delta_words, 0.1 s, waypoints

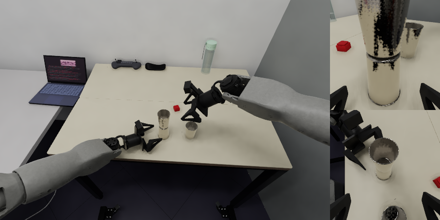R 86 499 461, -69 71 15, 21 -1 98, 89. L -43 657 457, 88 15 46, 46 0 -89, 89. Camera 705, 0 73 68, 100 0 0

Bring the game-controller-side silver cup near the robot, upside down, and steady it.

R left 1 up 6 tipaway 0 open 1 L left 10 up 5 near 3 tipaway 0 open 1
